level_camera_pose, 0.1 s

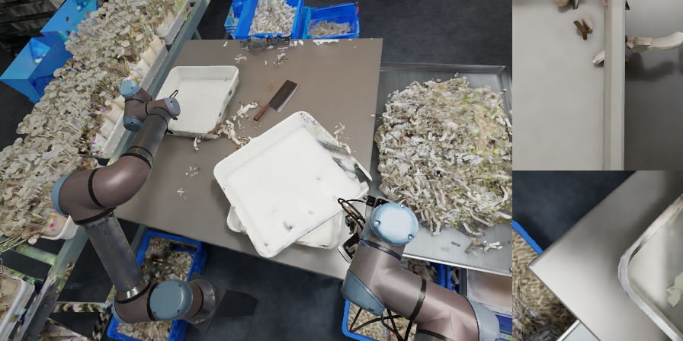R 106 814 173, -7 99 12, -51 -14 85, 55. L -654 943 801, 4 99 13, -27 14 -95, 72. Camera 1058, -21 86 46, 97 24 0
R527703293493599512449486585055 L337736450504599513473514405072

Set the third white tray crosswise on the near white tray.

R545702277493599512449486585055 L337736450504599513473513405072
